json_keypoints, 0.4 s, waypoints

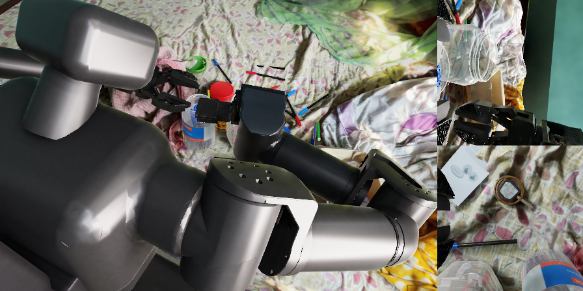R 345 -109 117, 8 14 -99, 94 31 12, 17. L 421 74 188, 19 -97 -14, -98 -20 7, 65. Camera -140 -285 860, 53 27 -80, 45 -89 0
{"right": {"points": [334.6, -125.3, 235.0, 327.4, -114.6, 114.2, 362.2, -103.4, 118.8]}, "left": {"points": [398.2, 190.6, 204.1, 379.7, 65.4, 190.4, 462.9, 82.7, 184.8]}}

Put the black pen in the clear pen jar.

{"right": {"points": [319.8, -51.5, 195.7, 319.2, -64.9, 75.0, 353.4, -51.2, 79.0]}, "left": {"points": [407.5, 200.9, 317.6, 403.8, 97.6, 252.9, 446.5, 106.7, 250.6]}}
